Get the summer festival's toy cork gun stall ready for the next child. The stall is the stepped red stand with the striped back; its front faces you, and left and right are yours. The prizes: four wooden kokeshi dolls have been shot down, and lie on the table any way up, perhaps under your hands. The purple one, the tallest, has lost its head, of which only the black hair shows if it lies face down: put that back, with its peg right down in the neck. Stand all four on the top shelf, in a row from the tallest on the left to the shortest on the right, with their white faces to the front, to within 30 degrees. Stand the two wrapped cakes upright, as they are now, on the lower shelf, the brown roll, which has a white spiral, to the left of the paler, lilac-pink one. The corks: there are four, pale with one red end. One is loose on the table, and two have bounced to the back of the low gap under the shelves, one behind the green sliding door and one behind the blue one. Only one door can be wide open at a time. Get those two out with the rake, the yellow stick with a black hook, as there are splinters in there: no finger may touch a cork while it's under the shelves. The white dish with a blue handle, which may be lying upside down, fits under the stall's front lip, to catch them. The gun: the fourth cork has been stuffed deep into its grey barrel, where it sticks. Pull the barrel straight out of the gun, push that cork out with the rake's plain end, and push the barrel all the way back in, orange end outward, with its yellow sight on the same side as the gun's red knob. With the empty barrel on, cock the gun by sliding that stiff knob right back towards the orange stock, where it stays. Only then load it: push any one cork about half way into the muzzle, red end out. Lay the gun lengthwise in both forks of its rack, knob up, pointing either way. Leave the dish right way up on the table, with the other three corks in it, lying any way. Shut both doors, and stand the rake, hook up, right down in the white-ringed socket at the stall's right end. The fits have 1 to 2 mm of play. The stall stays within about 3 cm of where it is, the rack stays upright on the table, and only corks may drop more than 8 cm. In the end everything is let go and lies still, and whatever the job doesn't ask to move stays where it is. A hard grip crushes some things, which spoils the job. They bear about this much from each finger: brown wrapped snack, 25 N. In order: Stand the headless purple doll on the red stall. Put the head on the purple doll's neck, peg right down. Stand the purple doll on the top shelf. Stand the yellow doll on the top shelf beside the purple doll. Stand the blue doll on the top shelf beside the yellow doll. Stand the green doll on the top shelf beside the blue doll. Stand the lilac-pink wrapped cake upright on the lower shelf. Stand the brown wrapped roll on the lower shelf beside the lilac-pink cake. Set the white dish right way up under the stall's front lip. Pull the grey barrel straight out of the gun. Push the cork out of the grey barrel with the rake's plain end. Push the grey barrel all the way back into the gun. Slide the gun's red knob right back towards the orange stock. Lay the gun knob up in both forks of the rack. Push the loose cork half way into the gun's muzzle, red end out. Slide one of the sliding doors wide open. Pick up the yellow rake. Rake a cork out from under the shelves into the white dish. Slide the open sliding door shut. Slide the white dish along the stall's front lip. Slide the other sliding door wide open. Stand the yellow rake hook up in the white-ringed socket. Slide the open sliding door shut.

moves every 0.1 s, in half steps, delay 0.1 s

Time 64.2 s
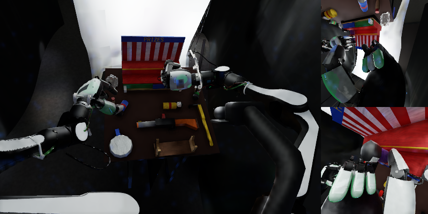C557 R530672407475583550589500545029 L480662357589527536462503592051

R427468482502516501490 L494500501
R394464476502522501490
R365462483502524501490
R350464492500524503490
R348470510502522501490
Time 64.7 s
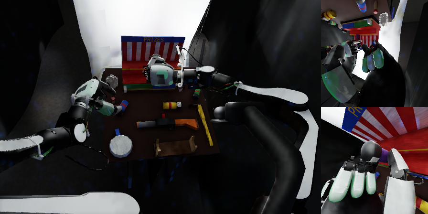C557 R512664406485583554596499527029 L478662356589528537461502592051

R349476522502520501490
R379482523502514501490
R409488517502510501490
R447494506
R476498501
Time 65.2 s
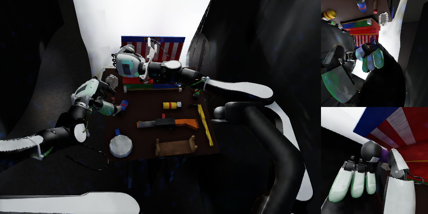C557 R486660411492583556599500514029 L478662356589528537461502592051

R493498499
hold
R502498504
R500498503
hold
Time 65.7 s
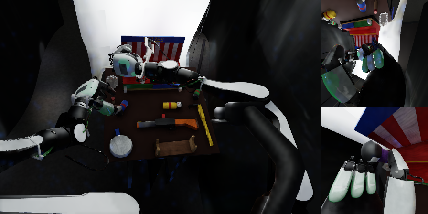C557 R485660411492583556599500513029 L478662356589528537461502592051

hold
hold
R499502507
R500506513502502501490
R500514516
R498520512500504503490
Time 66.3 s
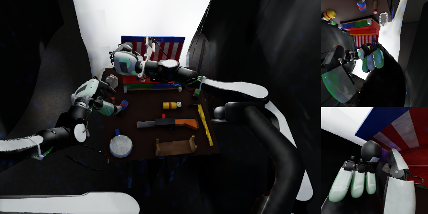C557 R485659413493581558599500512029 L478662356589528537461502592051

R497520507
R496520502
R497520500
R496520499
R497516497
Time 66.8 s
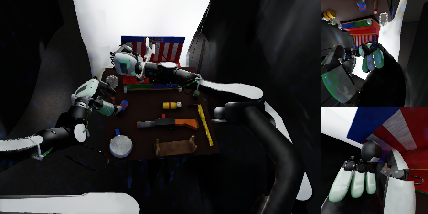C557 R486663416493581558600501510029 L478662356589528537461502592051

R495514496
R497512497
R498510496
R498508496
R498506496
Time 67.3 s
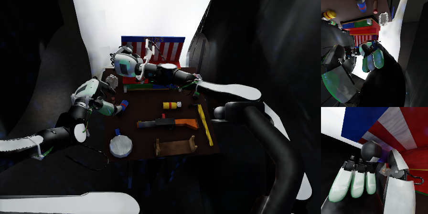C557 R486665416493581558600501510029 L478662356589528537461502592051

R498504496
R498504496
R498504496
R498504499
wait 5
R500500500500500500530
R498500499500500500530
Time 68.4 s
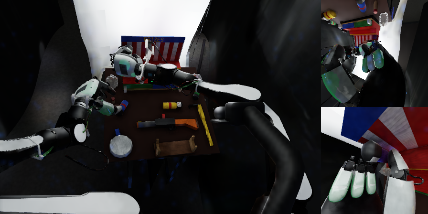C557 R485665415493581558599501510029 L478662356589528537461502592051

R500500500500500500525
R500500500500500500514
R502500501500502500509
R502500501500502500507
R501500498500500500506
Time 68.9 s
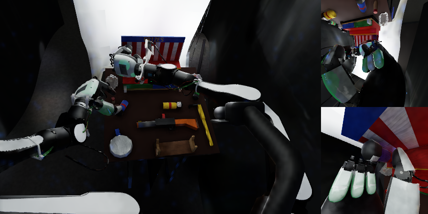C557 R485665415493581558599502510046 L478662356589528537461502592051

R502500501500500500505
R503500503500500500505
R502500501500500500505
R500500500500500500505
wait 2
R502498491
R502498481
R504494460
R507492447
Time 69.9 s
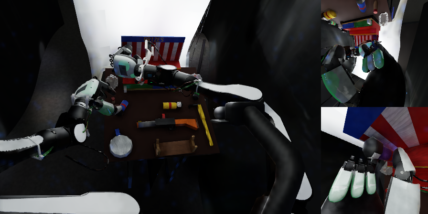C557 R485664414493581558599502510047 L478662356589528537461502592051

R512494448
R514498454
R528508469483506505500
R541520474469510506500
R562524481457526499500
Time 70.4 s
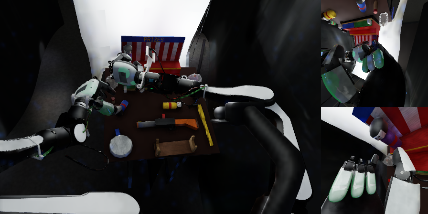C557 R486663402491584554599505509047 L478662356589528537461502592051

R549512493471522495500
R526498500490510497500
R504494501
hold
hold
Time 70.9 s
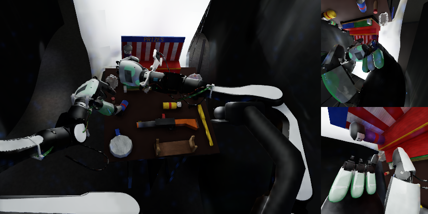C557 R494667400498592539600503498047 L478662356589528537461502592051

hold
R528518484480522496500
R541518482472536503500
R571516475465558502500
R580516475462566508500
R580520475463566511500
R573522477470560512500
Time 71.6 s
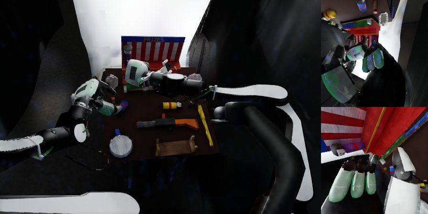C557 R506673393501600507591502458047 L478662356589528537461502592051

R571524475470560514500
R571524475475560518500
R571524475478562518500
R574524478483564517500
R574528475486566520500
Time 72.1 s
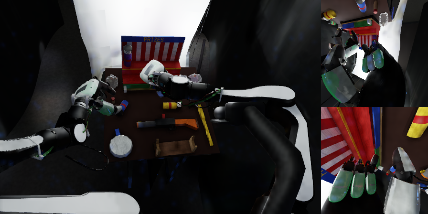C557 R521678386481597487557500418047 L478662356589528537461502592051

R574530475491564521500
R575530474494562521500
R562522481496548515500
R550516486498534509500
R526508493502518504500
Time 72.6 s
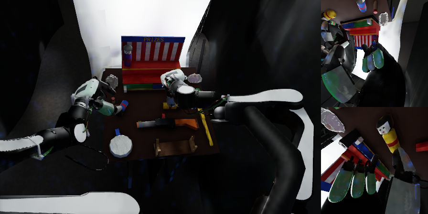C557 R535685380458590495512500401047 L478662356589528537461502592051

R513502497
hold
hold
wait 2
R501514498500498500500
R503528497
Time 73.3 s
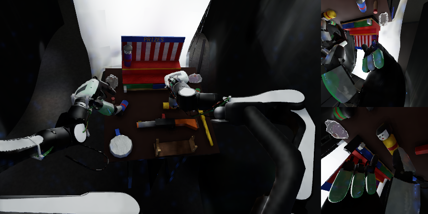C557 R537685380457590498507501400047 L478662356589528537461502592051

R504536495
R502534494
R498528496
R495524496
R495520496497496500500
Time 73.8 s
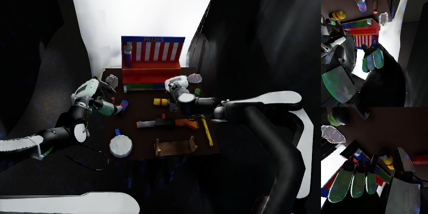C557 R538692379457590498507501400047 L478662356589528537461502592051

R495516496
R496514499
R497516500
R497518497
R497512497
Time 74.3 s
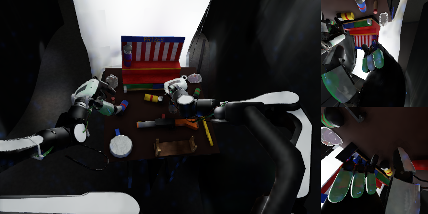C557 R538695379457590497508500400047 L478662356589528537461502592051

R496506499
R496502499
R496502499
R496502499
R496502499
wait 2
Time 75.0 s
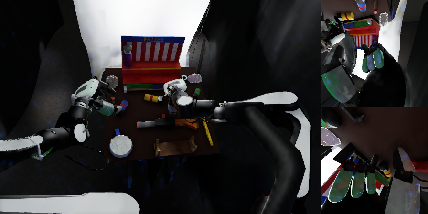C557 R538696379457590496509500400047 L478662356589528537461502592051

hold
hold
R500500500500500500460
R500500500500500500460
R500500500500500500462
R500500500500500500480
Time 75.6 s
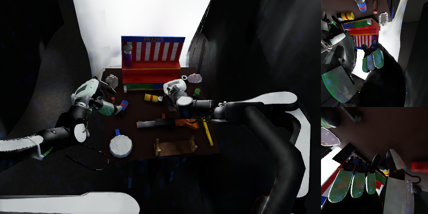C557 R538696379457590496509500400016 L478662356589528537461502592051

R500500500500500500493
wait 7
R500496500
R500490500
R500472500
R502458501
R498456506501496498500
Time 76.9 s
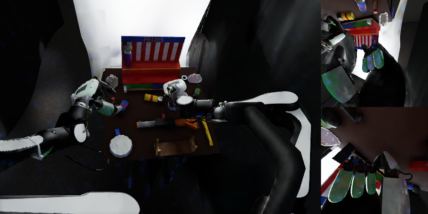C557 R537695378457590495509499400000 L478662356589528537461502592051

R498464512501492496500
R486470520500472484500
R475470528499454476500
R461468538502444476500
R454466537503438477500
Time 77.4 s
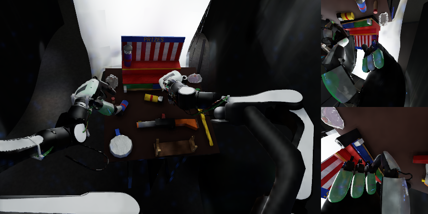C557 R536688381471595488528496404000 L478662356589528537461502592051

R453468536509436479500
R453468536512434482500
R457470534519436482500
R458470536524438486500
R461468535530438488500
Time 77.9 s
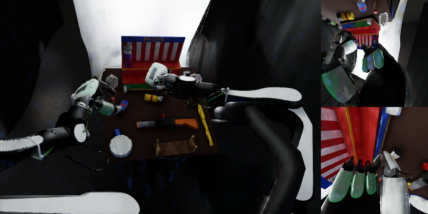C557 R526680391503600493577493437000 L478662356589528537461502592051

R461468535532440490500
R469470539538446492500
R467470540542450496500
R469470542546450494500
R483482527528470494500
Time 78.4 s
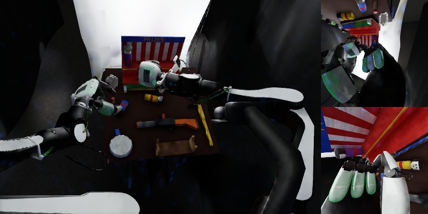C557 R515671400507595529598499481000 L478662356589528537461502592051

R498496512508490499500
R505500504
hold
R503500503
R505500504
